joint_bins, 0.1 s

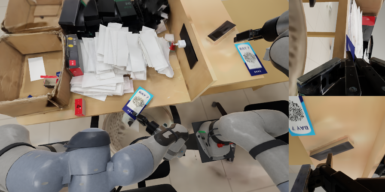R joints -2 -63 -8 -158 -5 125 -6, 349 -507 395, 48 -1 -87, -1 100 -2, 88. L joints -102 61 11 -86 39 80 -61, 175 -7 14, 73 66 -17, 13 11 99, 2. Camera -12 0 852, 33 -9 -94, -15 -99 5

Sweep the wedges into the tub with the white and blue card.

128 128 128 128 128 128 128 255 128 128 128 128 128 128 127 1
